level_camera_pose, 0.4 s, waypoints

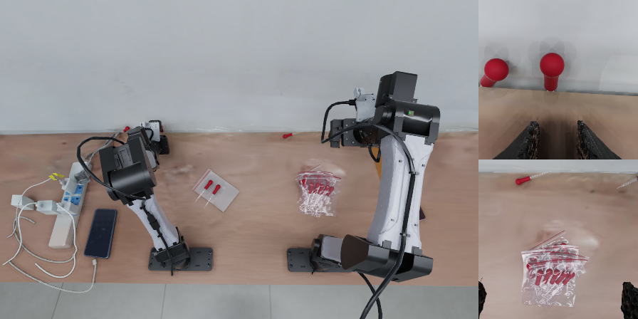R 290 557 376, -1 89 46, 100 2 0, 94. L -322 843 563, 0 58 81, 100 -4 2, 29. Camera 859, 0 88 48, 100 1 0
R573639344499589546600502500094 L420711391500558581600496502029

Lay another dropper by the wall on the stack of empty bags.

L419703396500548588600500500029
